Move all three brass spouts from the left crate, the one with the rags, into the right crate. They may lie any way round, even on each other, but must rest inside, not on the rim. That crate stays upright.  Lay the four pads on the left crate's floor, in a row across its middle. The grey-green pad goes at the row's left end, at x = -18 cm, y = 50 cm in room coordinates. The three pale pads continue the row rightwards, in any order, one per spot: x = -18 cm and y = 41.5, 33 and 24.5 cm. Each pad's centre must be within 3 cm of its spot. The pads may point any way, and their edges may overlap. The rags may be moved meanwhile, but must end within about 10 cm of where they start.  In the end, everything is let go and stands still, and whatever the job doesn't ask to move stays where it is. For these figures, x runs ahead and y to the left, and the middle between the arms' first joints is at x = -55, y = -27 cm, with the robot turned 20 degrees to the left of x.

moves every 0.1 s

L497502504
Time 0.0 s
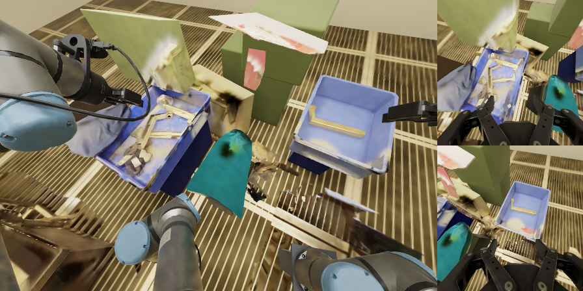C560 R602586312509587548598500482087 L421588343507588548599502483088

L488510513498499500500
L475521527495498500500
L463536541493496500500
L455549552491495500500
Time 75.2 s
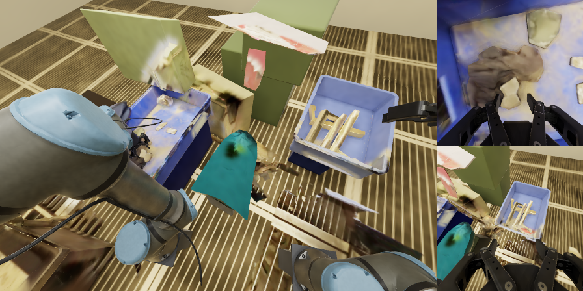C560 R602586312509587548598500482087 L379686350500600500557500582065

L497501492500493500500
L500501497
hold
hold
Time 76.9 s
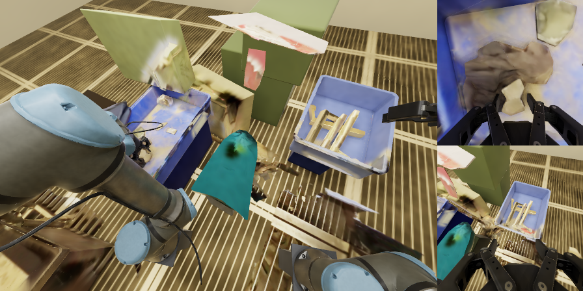C560 R602586312509587548598500482087 L379691348499600500557500582065

L499501500500500499460
L499501500500500499460
L500500500500500500460
L500500500500500500460
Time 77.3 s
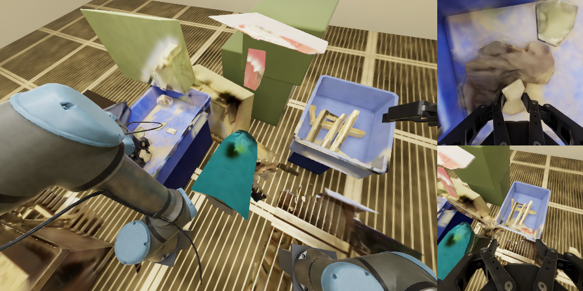C560 R602586312509587548598500482087 L378692348500600500557500582050

L500500500500500500460
L500500500500500500460
L500500500500500500460
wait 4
L500495500
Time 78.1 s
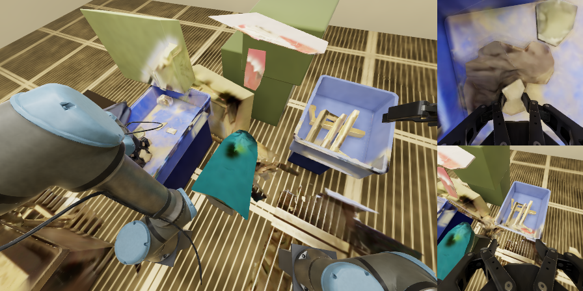C560 R602586312509587548598500482087 L378692348500600500557500582049

L500489500
L500484500
L500484501
L500490501
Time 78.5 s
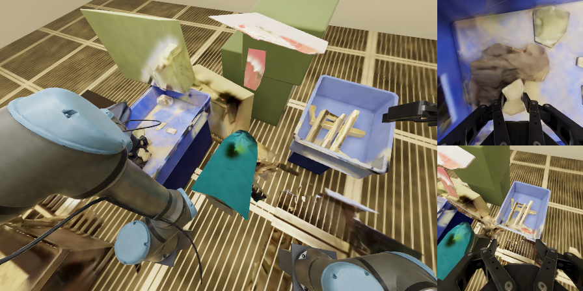C560 R602586312509587548598500482087 L379687348500600500557500582049

L500495501
hold
hold
L505499506
L519500520500499500490
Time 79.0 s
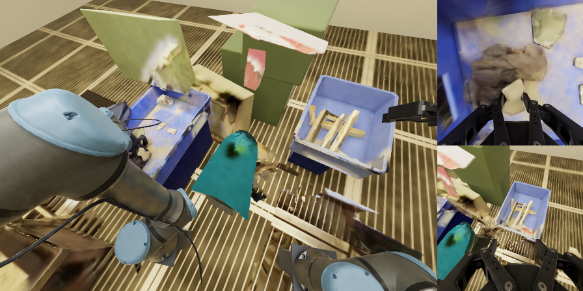C560 R602586312509587548598500482087 L380686349500600500557500582049

L540501538500497500490
L562503552500496500490
L579505558500496500490
L590507555500496500490
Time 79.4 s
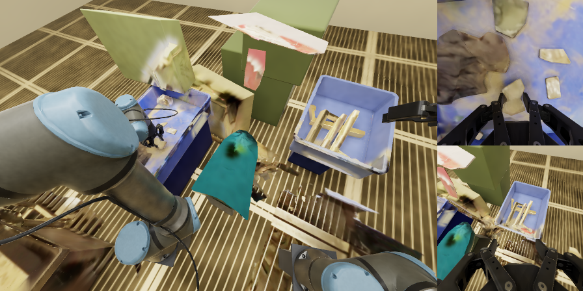C560 R602586312509587548598500482087 L402687367500600500553500585049

L591507546499496500490
L579506532499496500490
L554505519
L525503508
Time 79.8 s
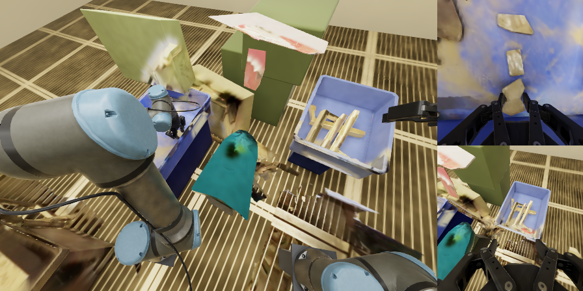C560 R602586312509587548598500482087 L427689379500600500550500587049

L506501502
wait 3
L500504500
L500507500
L500510500
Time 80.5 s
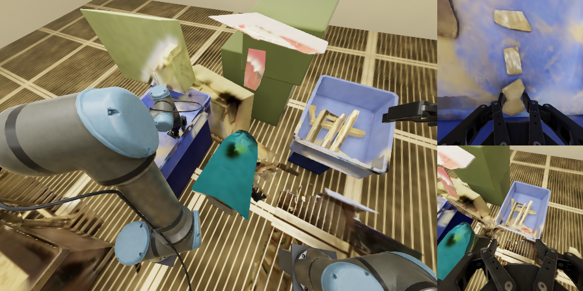C560 R602586312509587548598500482087 L428691379500600500550500587049

L500510499
L500507499
L500504499
hold
